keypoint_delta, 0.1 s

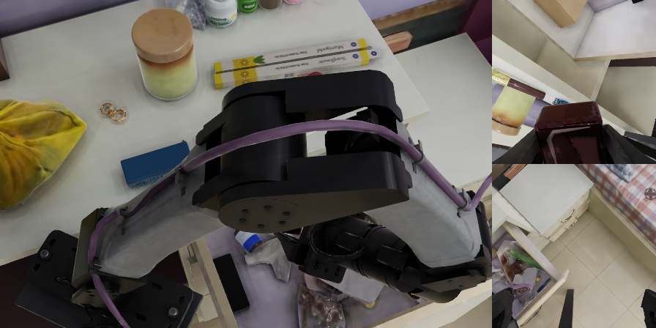R 415 401 255, 19 88 44, 91 1 -41, 90. L 61 674 282, -59 62 52, -35 39 -85, 40. Camera 716, 1 88 47, 100 -1 0

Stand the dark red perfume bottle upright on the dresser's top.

R500500500500500500500500500 L487513514485457537504470517
